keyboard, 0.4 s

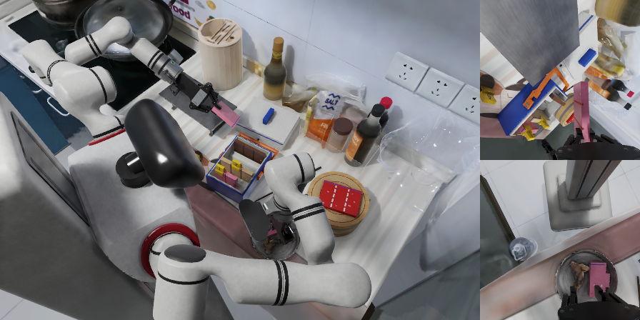R 98 889 335, 0 100 0, -43 0 90, 35. L -72 778 668, 77 48 -42, 63 -65 41, 12. Camera 978, 0 84 54, 100 0 0

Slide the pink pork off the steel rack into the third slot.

L> d38 r8 s29 k5 q3 j24 x12
